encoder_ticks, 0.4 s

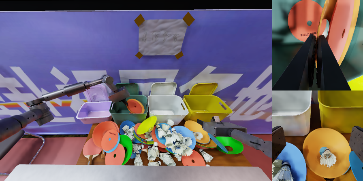R joints 59 -105 -68 -134 32 55 -9, 434 -443 267, 78 0 -63, -1 -100 -2, 78. L joints 27 82 -44 -64 -76 68 -55, 649 92 207, 4 -44 -90, 9 -89 44, 2. Torso joints 284. Base. Camera 78 0 793, 79 1 -61, 1 -100 -1
2724,852,1275,525,2411,2668,1943,78,2356,2981,1547,1314,1179,2818,1418,2,284,0,0,2048

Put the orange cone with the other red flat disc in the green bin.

2724,852,1275,525,2411,2668,1943,78,2369,3059,1573,1425,1237,2788,1445,0,284,0,0,2049
